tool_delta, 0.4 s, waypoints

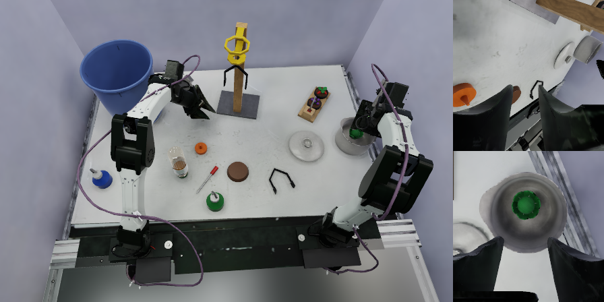R 487 831 529, 23 82 52, 92 0 -40, 60. L -67 846 610, 64 73 23, 68 -68 27, 32. Camera 957, 0 88 47, 100 0 0

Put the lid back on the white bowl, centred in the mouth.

R500500500500500500499 L497491530495488494499
